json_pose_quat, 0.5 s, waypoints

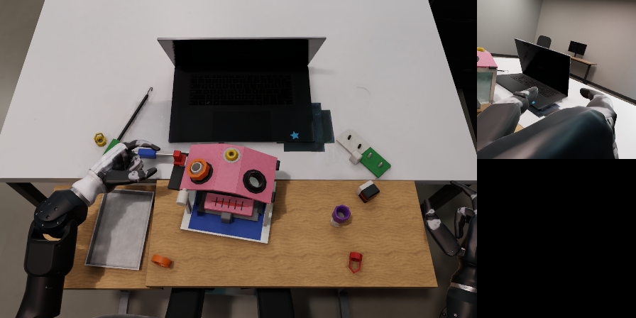R 442 -357 216, 77 64 8, 60 -75 26, 50, tips 11 85 165, 12 154 178, -5 101 117, -19 108 113, -38 117 110. L 494 189 160, 6 -99 11, 100 6 -1, 39, tips 10 98 159, 11 160 162, 26 112 111, 34 109 111, 57 108 108. Camera 133 -19 880, 47 4 -88, 9 -100 0
{"right": {"position": [0.442, -0.357, 0.216], "rotation": [0.156, -0.602, -0.315, -0.717], "gripper": 0.050, "thumb": [0.011, 0.085, 0.165], "index": [0.012, 0.154, 0.178], "middle": [-0.005, 0.101, 0.117], "ring": [-0.019, 0.108, 0.113], "little": [-0.038, 0.117, 0.110]}, "left": {"position": [0.494, 0.189, 0.160], "rotation": [0.541, 0.452, 0.488, -0.515], "gripper": 0.039, "thumb": [0.010, 0.098, 0.159], "index": [0.011, 0.160, 0.162], "middle": [0.026, 0.112, 0.111], "ring": [0.034, 0.109, 0.111], "little": [0.057, 0.108, 0.108]}}

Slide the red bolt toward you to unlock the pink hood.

{"right": {"position": [0.443, -0.369, 0.230], "rotation": [0.125, -0.594, -0.332, -0.722], "gripper": 0.048}, "left": {"position": [0.499, 0.177, 0.176], "rotation": [0.536, 0.449, 0.440, -0.563], "gripper": 0.037}}
